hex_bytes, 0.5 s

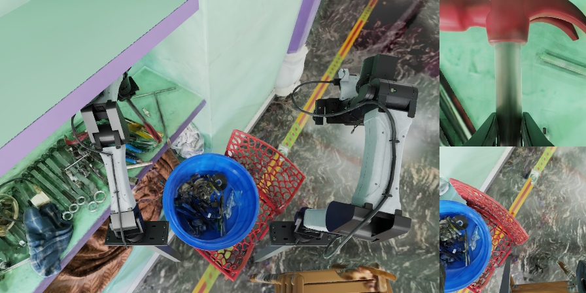R 331 562 419, 0 88 47, 100 1 -1, 98. L -388 796 682, -21 95 25, 79 1 61, 19. Camera 868, 1 87 49, 100 -1 0

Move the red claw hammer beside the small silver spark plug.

8008008008008008000007CEA6F9077FF8E17F9FFF
